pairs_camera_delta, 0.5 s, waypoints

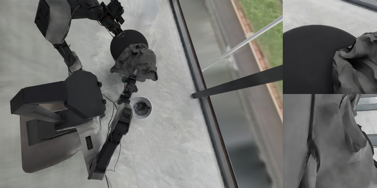R -37 -168 736, 34 -88 32, 9 -31 -95, 21. L -123 -379 646, 32 -6 94, 58 80 -15, 0. Camera 1205, 0 -17 -99

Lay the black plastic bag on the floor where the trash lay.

R: position x=+53 y=+47 z=-18 rotation rx=-2.3 ry=-0.1 rz=+8.7 grip=-21 | L: position x=-2 y=-10 z=-20 rotation rx=+3.1 ry=+2.3 rz=-1.1
